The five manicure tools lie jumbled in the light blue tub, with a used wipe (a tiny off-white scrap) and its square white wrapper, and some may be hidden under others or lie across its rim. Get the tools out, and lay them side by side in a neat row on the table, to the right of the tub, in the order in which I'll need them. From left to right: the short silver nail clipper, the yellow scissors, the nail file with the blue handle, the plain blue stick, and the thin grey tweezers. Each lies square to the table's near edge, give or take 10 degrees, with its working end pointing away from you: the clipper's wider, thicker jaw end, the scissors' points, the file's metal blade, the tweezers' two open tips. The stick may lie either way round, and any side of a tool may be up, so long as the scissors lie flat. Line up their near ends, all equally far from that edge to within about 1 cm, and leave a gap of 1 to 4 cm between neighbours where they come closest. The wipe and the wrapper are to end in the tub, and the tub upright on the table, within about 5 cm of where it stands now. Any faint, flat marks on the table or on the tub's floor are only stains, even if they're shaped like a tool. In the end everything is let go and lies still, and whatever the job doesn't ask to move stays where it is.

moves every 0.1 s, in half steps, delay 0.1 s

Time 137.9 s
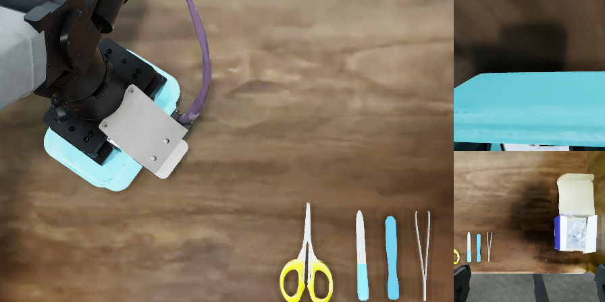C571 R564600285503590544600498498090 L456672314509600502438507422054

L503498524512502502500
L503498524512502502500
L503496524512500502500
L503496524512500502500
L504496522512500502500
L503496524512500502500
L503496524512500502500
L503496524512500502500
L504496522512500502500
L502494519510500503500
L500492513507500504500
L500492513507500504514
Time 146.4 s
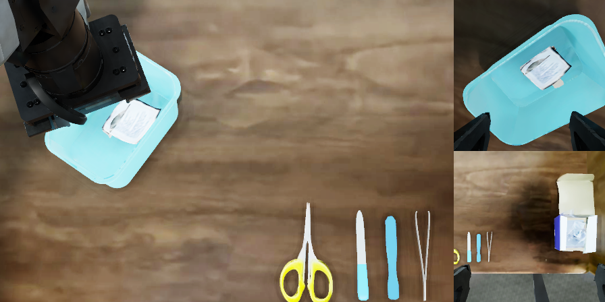C571 R564600285503590544600498498090 L454652314498600503593500536059

L496480525513438505500
L496482525513438505500
L495486522513440505500
L494492520513448505500
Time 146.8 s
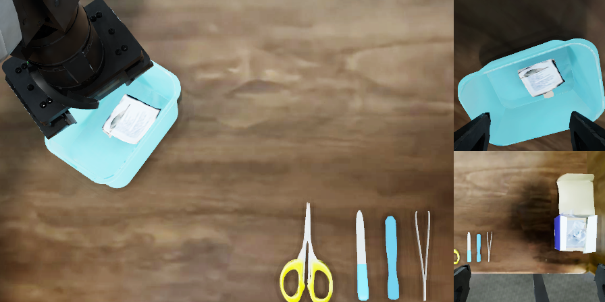C571 R564600285503590544600498498090 L454651317497600506580499560059

L495498518513456505500
L495502518512460504500
L493508514509464505500
L491508509506474505500
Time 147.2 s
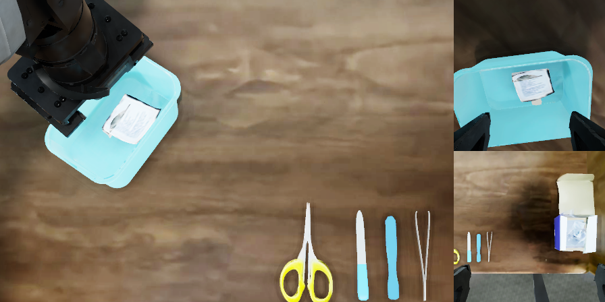C571 R564600285503590544600498498090 L455651319497599510566495575059

L491506504505482507500
L490500502503488508500
L490496502503492508500
L490496502503494508500
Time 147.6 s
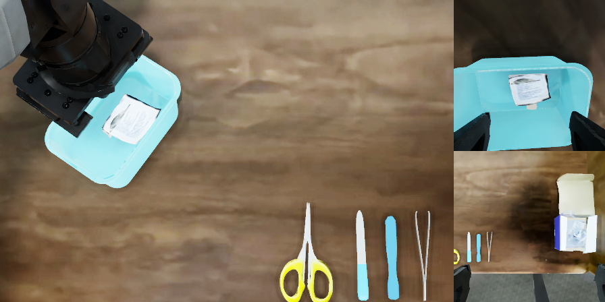C571 R564600285503590544600498498090 L454653320496599510561494579059

L492494503503496508500
L492494503503496508500
L493494501503496508500
L492494503503496508500
L492492503503496506500
L492492503503496506500
L492492503503496506500
L490494502503496506500
L493506501505492512500
L495520502505488516500
